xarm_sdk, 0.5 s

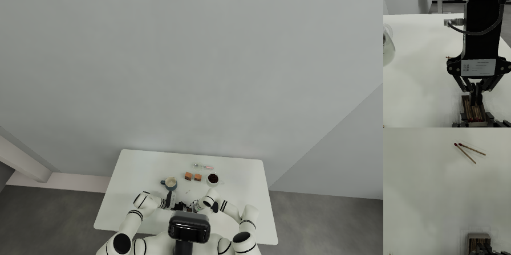R 245 -53 24, 3 27 -96, -100 7 -1, 3. L 251 -17 16, -6 -78 -62, -100 8 1, 31. Camera -43 -13 1319, 62 -3 -79, -1 -100 3
right.set_servo_cartesian([244.9, -53.1, 24.4, -179.7, 15.9, -94.1])
right.set_gripper_position(45)
left.set_servo_cartesian([251.4, -17.0, 15.7, 179.5, -51.8, -94.1])
left.set_gripper_position(431)

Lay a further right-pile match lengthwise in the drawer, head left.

right.set_servo_cartesian([252.3, -98.9, 32.2, -181.1, 10.7, -128.1])
right.set_gripper_position(143)
left.set_gripper_position(409)
